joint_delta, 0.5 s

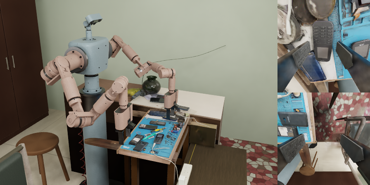R joints -53 65 91 -104 31 139 10, 428 -415 117, 2 1 -100, -2 -100 -1, 82. L joints -144 -109 141 -42 -30 92 -35, 547 135 30, 0 0 -100, -20 -98 0, 61. Camera 948 -1612 858, -32 88 -34, 94 35 0

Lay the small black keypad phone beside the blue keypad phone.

L501505524519482473494477
